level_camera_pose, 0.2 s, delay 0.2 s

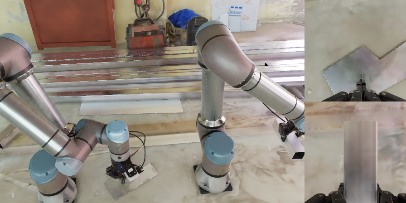R 630 897 805, -1 100 0, 100 1 5, 52. L -122 958 627, 0 100 0, 99 0 11, 3. Camera 1000, 0 64 77, 100 0 0
R658724451499600500600501505052 L470739407500600500599500511003

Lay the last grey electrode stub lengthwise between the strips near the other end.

R657724451499600500600501505011 L500729425499600500584501554000
